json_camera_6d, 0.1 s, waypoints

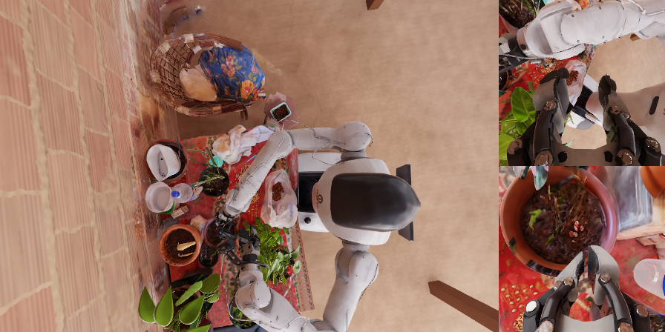R -152 294 1271, -42 59 69, -89 -41 -19, 4. L -5 249 969, -6 -73 68, 67 -54 -51, 34. Camera 1452, 0 -7 -100
{"right": {"position": [-0.152, 0.294, 1.271], "rotation": [-0.174, 0.697, -0.695, -0.891, -0.412, -0.191], "gripper": 0.004}, "left": {"position": [-0.005, 0.249, 0.969], "rotation": [-0.740, -0.424, -0.521, 0.669, -0.539, -0.512], "gripper": 0.034}}

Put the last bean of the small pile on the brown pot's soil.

{"right": {"position": [-0.158, 0.299, 1.279], "rotation": [-0.172, 0.699, -0.694, -0.891, -0.411, -0.193], "gripper": 0.000}, "left": {"position": [-0.004, 0.249, 0.969], "rotation": [-0.736, -0.438, -0.516, 0.674, -0.536, -0.508], "gripper": 0.035}}
